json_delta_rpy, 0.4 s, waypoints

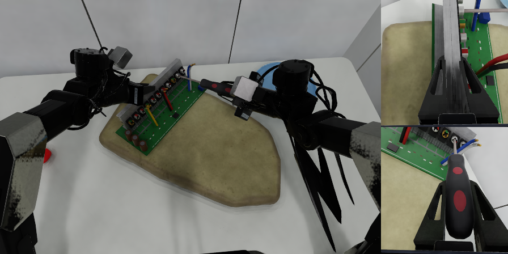R 434 -105 145, 62 71 -35, 76 -42 49, 26. L 484 84 106, 49 -70 -52, -63 -70 34, 16. Camera 62 6 646, 48 -4 -88, -7 -100 0

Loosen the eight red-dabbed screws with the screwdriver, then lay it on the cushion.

{"right": {"position": {"x": -2.6, "y": -5.4, "z": 0.3}, "rotation": {"roll": -30.2, "pitch": -23.6, "yaw": 20.6}, "grip": 0.00}, "left": {"position": {"x": -2.4, "y": -1.6, "z": -2.9}, "rotation": {"roll": 0.2, "pitch": 1.5, "yaw": -0.9}, "grip": 0.00}}
